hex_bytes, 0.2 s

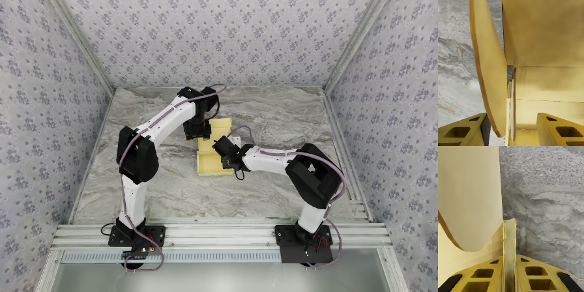R 49 829 417, -4 87 49, 100 1 5, 6. L -91 740 467, -5 100 5, 99 5 11, 35. Camera 855, -1 86 50, 100 1 0

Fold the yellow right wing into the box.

8028007FC800800800FFF800800800800800800A52
